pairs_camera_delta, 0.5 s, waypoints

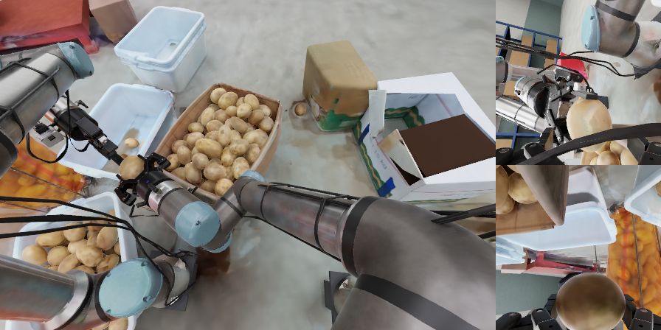R -319 7 540, -76 -35 55, -58 74 -33, 69. L -356 -23 543, 78 62 -1, -30 39 87, 82. Camera 933, -4 -44 -90

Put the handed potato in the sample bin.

R: grip=-41 | L: position x=+39 y=+34 z=+0 rotation rx=+0.4 ry=+0.1 rz=-0.4 grip=-1
